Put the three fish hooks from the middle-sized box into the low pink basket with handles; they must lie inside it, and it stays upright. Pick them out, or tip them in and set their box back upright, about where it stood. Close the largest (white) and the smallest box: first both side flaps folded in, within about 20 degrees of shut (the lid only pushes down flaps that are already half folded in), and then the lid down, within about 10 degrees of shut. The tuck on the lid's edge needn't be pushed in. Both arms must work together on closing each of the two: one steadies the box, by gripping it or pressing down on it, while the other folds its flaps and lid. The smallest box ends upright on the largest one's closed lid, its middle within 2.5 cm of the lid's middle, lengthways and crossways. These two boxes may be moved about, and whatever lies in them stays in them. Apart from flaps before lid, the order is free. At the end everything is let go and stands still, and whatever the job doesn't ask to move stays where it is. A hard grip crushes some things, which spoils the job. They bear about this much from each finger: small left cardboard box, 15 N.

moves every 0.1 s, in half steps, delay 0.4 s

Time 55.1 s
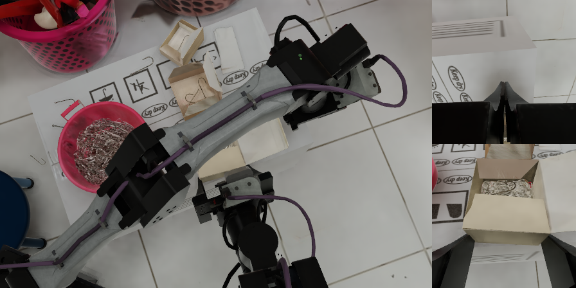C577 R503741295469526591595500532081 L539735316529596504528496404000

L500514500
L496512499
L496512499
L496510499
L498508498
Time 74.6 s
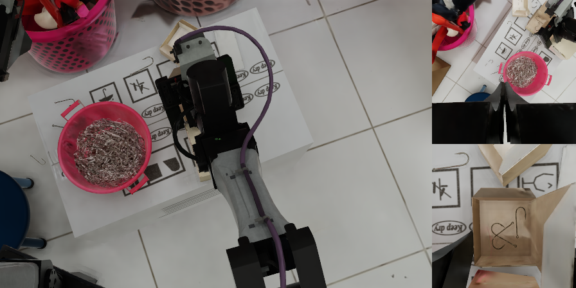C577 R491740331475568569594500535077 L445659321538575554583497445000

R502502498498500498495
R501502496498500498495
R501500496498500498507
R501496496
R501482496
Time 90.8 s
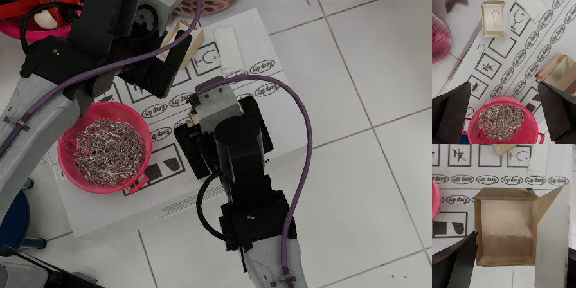C577 R502716307476562575592490537072 L478704333536579550583498444086

R503514454478502502500 L548546547507494494500
R504514452478500502500 L534544558507494494500
R504514452478500502500 L521530563507494494500
R505518454478500501500 L513508565511494494500
R507530454475500497500 L508490568513496493500
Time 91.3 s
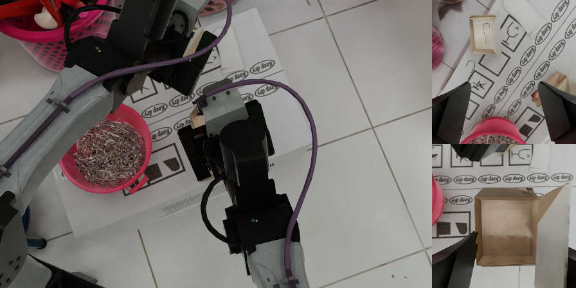C577 R502717307475561575593495536072 L487716338535579550583498445086

R507542456473500495500 L503480567513496491500
R508544460474500495500 L501480563513498493500
R507536466479500496500 L503486555511500494500
R507530472483500495500 L505488546509502494500
R506524478487500497500 L508486541509502494500
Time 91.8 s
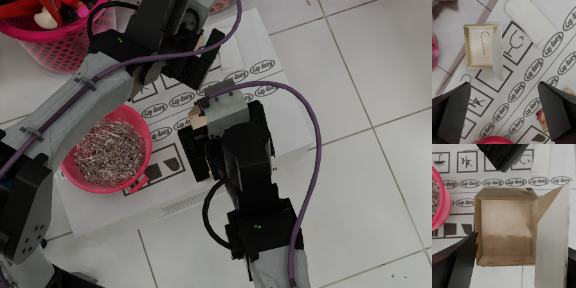C577 R501713305473559576593497535072 L488725343533581548584498446086

R505518485491500496500 L508484539509504494500
R502512491495500497500 L510484539509504494500
R501506496 L508484541509504494500
L510486539509504492500
L513484532509504492500
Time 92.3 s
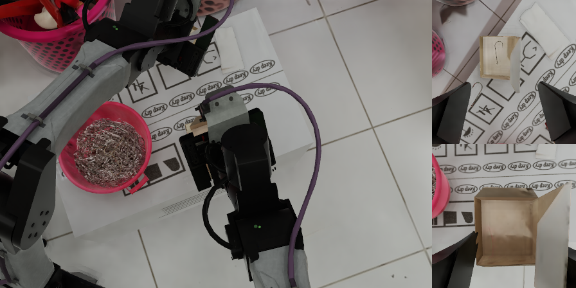C577 R502717302474566571593499536072 L486726349532580550586499448086

L516482527509504492500
L517480525509504492500
L517480525509504492500
L517480525507504493500
L515484521507504494500
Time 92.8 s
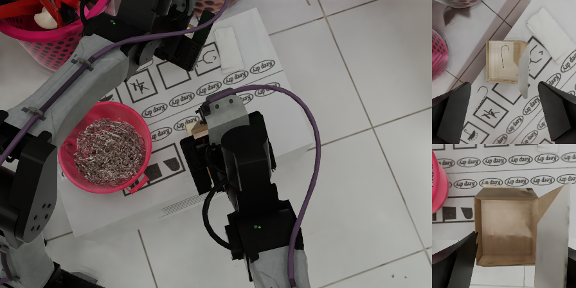C577 R502718300474568569593499536072 L485727351531580551586499449086

L509490513505502497500
L503498504
hold
hold
L498502498
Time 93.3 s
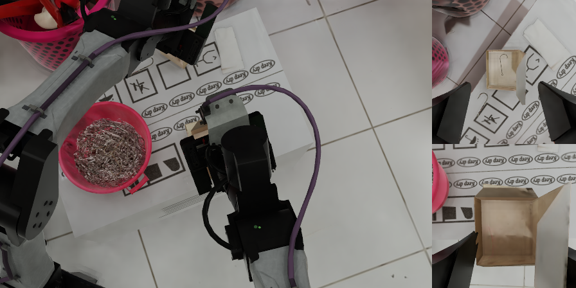C577 R502719300474568569593499536072 L487725354534578553585498447086

L498504498
L498504498
L498504498
L498504498
L498502498
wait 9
L498508498498500500495
L498512498498500500495
L498524498
L500538498
L499548496
L499552496
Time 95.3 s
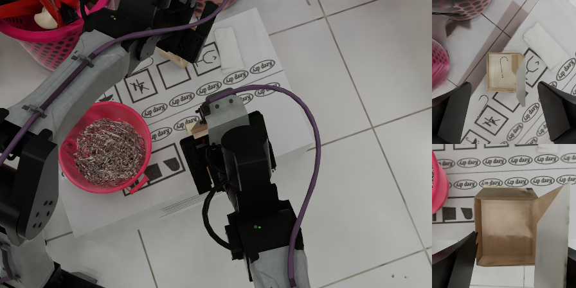C577 R502718300474567569593499536072 L487724355535577553585498447083

L502548500
L503540504
L503528504
L503524504
L503522504
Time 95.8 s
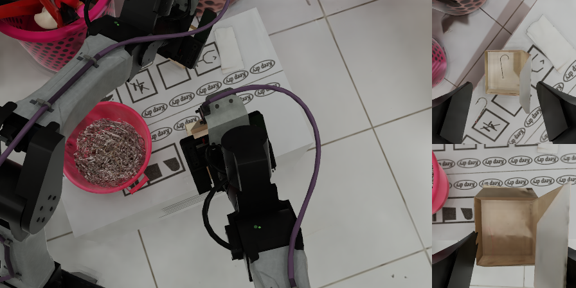C577 R502718301474567569593499536072 L486731354534578552585498447082

L502522502
L502524498
L502526498
L502520498
L502520498
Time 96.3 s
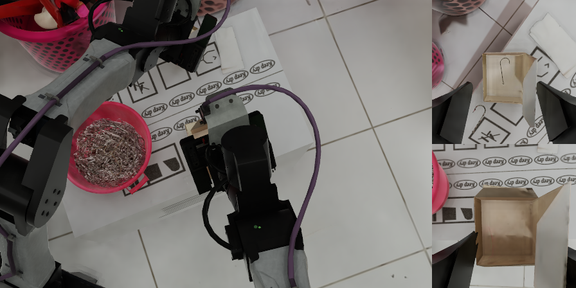C577 R502718301474567569593499536072 L487736354534578553585498447082

L502518498
L502514498
L499512496
L499510496
L499508496
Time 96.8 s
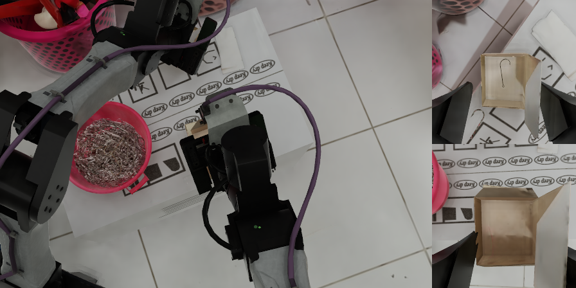C577 R502718301474567569593499536072 L487739354534578553585498447082

L499508496
L499508496
L499506496
L502504498
hold
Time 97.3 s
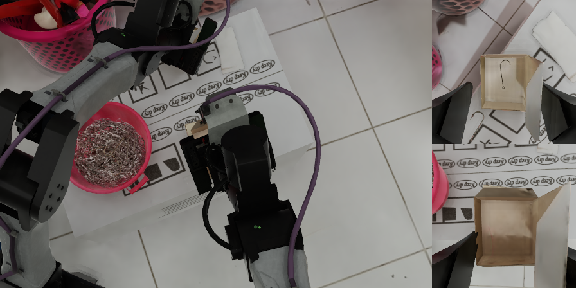C577 R502718301474567569593499536072 L487740355534577553585498447082

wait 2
L502500500500502500495
L502500500500502500495
L502500500500502500495
L500498500500500500495
L500498500500500500495
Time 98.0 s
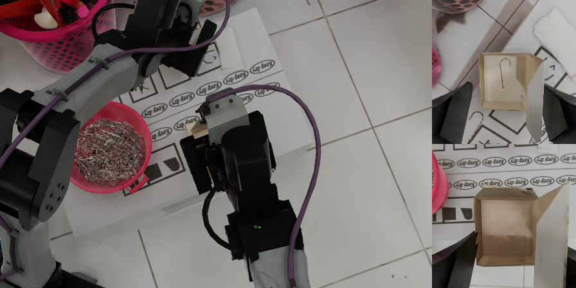C577 R502718301474567569593499536072 L487741354534578553585498447081

L500498500500500500495
L500498500500500500495
L500498500500500500495
L500498500500500500495
L500498500500500500495
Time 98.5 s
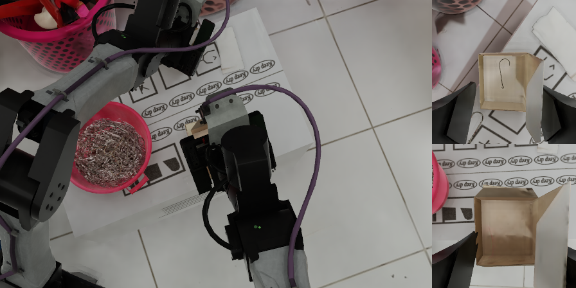C577 R502718301474567569593499536072 L487741354535578553585498447072

L500498500500500500495
L500498500500500500495
L500498500500500500495
L500498500500500500495
L500498500500500500495
